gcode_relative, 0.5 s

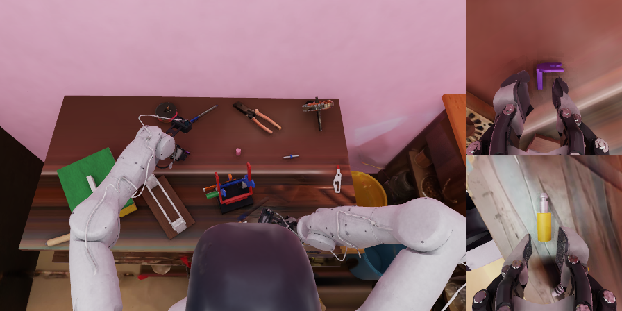R 333 -143 18, 19 46 -87, 93 -37 0, 31. L 625 196 20, 30 -17 -94, -50 -87 0, 26. Camera 78 14 1111, 45 -2 -90, -1 -100 1

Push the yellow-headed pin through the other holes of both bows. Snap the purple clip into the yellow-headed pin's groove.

T1 G91 G1 X0.8 Y1.2 Z-2.7 A0.0 B-0.1 C0.2 S0.0
T2 G91 G1 X1.4 Y-0.7 Z-2.4 A0.0 B0.0 C-0.2 S0.0
